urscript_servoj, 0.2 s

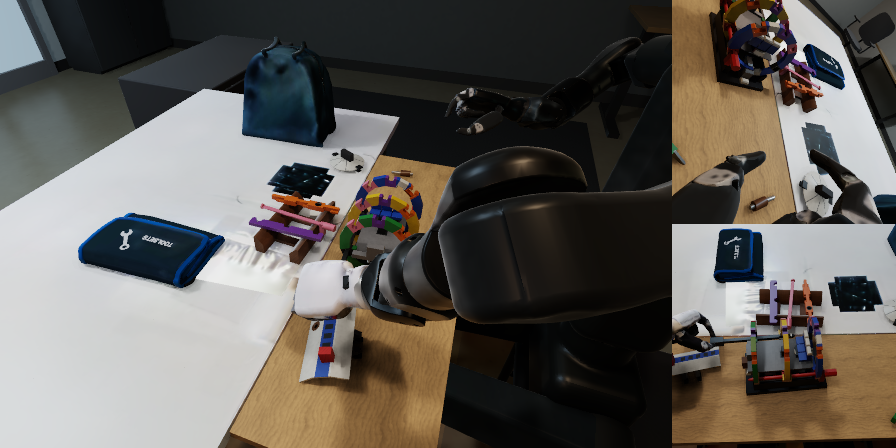R joints -8 -74 45 -32 6 4 -49, 363 -262 183, 59 67 -45, 71 -16 69, 36, tips 9 88 177, 9 144 190, -6 89 119, -24 94 123, -44 99 121. L joints -91 52 -132 -13 -66 10 46, 478 196 68, 5 -51 -86, 100 9 0, 15, tips -13 105 175, -12 145 178, 3 103 116, 23 104 115, 41 111 118. Camera 312 608 570, 28 -72 -63, -93 -36 0
servoj([-0.1397, -1.2986, 0.7916, -0.5557, 0.1007, 0.0723, -0.8638]) # right
rq_move(144) # right
set_thumb([0.009, 0.088, 0.177]) # right
set_index([0.009, 0.144, 0.190]) # right
set_middle([-0.006, 0.089, 0.119]) # right
set_ring([-0.024, 0.094, 0.123]) # right
set_little([-0.044, 0.099, 0.121]) # right
servoj([-1.5826, 0.9133, -2.2965, -0.2296, -1.1467, 0.1691, 0.8033]) # left
rq_move(211) # left
set_thumb([-0.013, 0.105, 0.175]) # left
set_index([-0.012, 0.145, 0.178]) # left
set_middle([0.003, 0.103, 0.116]) # left
set_ring([0.023, 0.104, 0.115]) # left
set_little([0.041, 0.111, 0.118]) # left

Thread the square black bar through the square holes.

rq_move(130) # right
set_thumb([0.009, 0.089, 0.177]) # right
servoj([-1.5867, 0.8947, -2.2886, -0.2366, -1.1621, 0.1836, 0.8167]) # left
rq_move(255) # left
